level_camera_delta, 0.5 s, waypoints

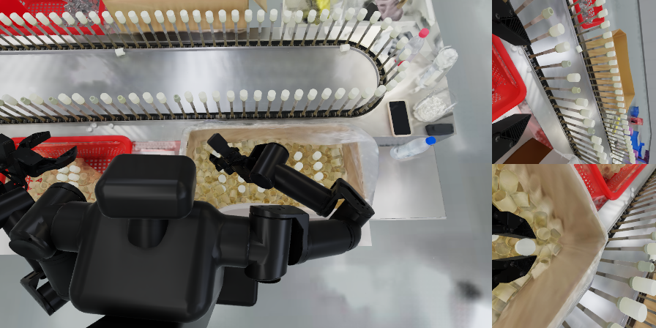R -111 1058 278, -45 80 41, 67 0 74, 28. L -595 910 287, 37 59 72, 89 0 -46, 103. Camera 1322, 0 98 22, 100 0 0

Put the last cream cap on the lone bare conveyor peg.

R484445531500485501489
